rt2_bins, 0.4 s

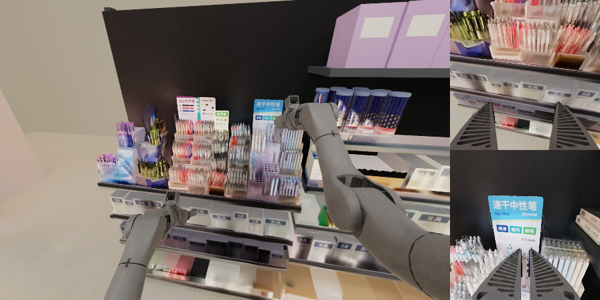R 778 -254 400, 93 0 -36, 0 -100 0, 14. L 533 221 44, 77 -1 -64, -1 -100 0, 119. Base. Camera -108 23 678, 90 -1 -44, -1 -100 -1

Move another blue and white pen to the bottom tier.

0 108 140 128 129 133 128 226 128 128 128 128 128 128 2 128 128 128
